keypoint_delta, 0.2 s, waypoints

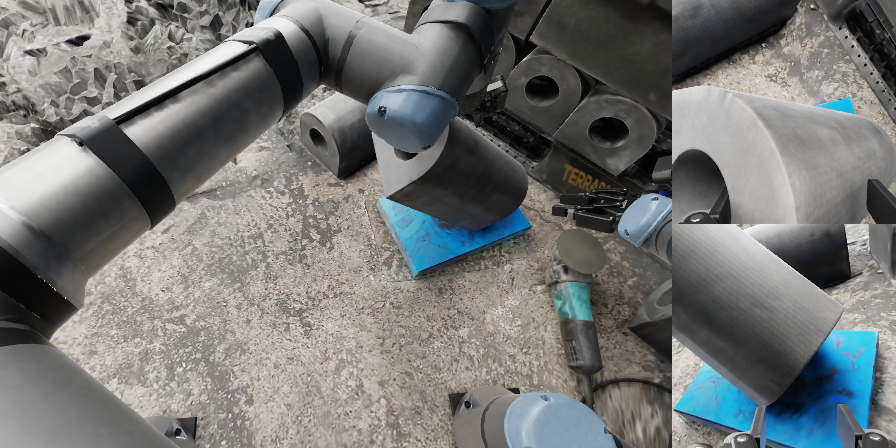R 467 587 352, -68 58 44, 68 31 66, 51. L 211 461 420, 25 94 25, 95 -28 13, 88. Camera 755, 4 89 46, 100 -4 0

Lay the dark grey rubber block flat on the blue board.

R491493506489491491511509504 L475512496514490497519503498
